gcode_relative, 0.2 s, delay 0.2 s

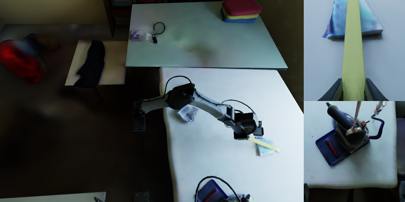R 274 -306 319, 49 2 -87, 2 -100 -1, 98. L 591 66 89, 65 -21 -73, -29 -96 1, 25. Camera 55 -208 967, 3 52 -85, 100 -6 0

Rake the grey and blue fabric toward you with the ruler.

T2 G91 G1 X-28.8 Y3.9 Z6.0 A0.5 B1.7 C0.9 S0.0
